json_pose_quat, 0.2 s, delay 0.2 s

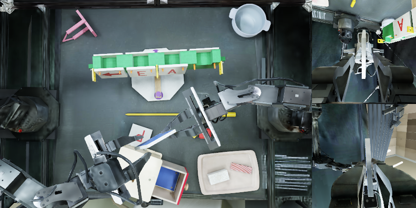R -46 -28 311, -41 87 -26, -90 -43 1, 7. L -74 29 347, 38 -78 -50, 90 43 0, 32. Camera 4 -9 862, 4 1 -100, 0 -100 -1
{"right": {"position": [-0.046, -0.028, 0.311], "rotation": [0.321, -0.669, 0.429, 0.515], "gripper": 0.007}, "left": {"position": [-0.074, 0.029, 0.347], "rotation": [0.425, 0.461, 0.732, -0.268], "gripper": 0.032}}

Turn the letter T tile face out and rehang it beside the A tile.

{"right": {"gripper": 0.000}, "left": {"position": [-0.074, 0.029, 0.345], "rotation": [0.424, 0.460, 0.733, -0.267], "gripper": 0.000}}
